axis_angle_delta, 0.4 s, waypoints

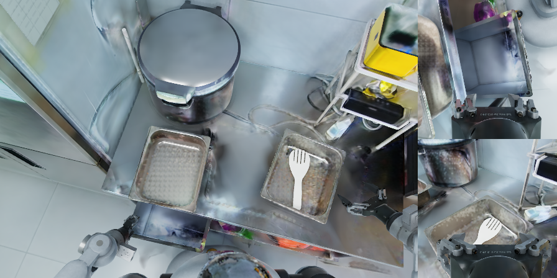R 293 -458 817, 72 32 -62, 38 -92 -3, 102. L 226 315 580, 37 -16 -91, -81 42 -41, 64. Camera 65 41 1821, 39 -2 -92, -3 -100 1

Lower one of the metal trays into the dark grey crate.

left position: 8.2 -2.3 12.8; rotation: 0.42 -0.05 -0.90 19.7; gripper: 6.4
